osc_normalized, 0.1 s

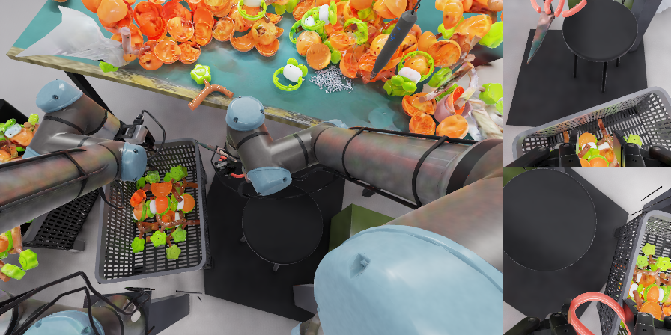R 390 -18 744, 1 6 -100, -30 95 6, 59. L 436 234 757, -6 -35 -94, -96 26 -3, 41. Camera 82 -12 1490, 39 -6 -92, -8 -100 3

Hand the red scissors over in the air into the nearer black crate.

[-0.011, 0.056, -0.025, 0.000, 0.002, 0.054, 0.57, -0.002, -0.046, 0.001, 0.003, 0.005, 0.019, 0.04]
